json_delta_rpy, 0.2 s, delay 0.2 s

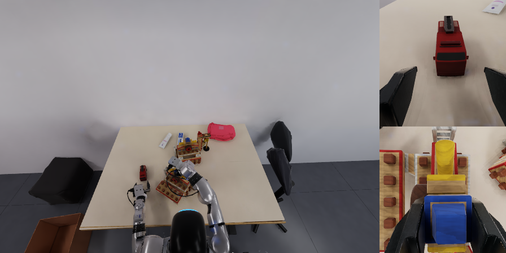R 366 73 167, 24 44 -86, 88 -48 0, 31. L 343 306 48, 95 23 -22, 23 -97 -3, 67. Camera -61 -8 1004, 70 1 -72, 2 -100 1

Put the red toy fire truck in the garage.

{"right": {"grip": 0.00}, "left": {"position": {"x": 6.8, "y": 0.5, "z": -3.8}, "rotation": {"roll": -0.4, "pitch": 0.1, "yaw": 0.0}, "grip": 0.84}}
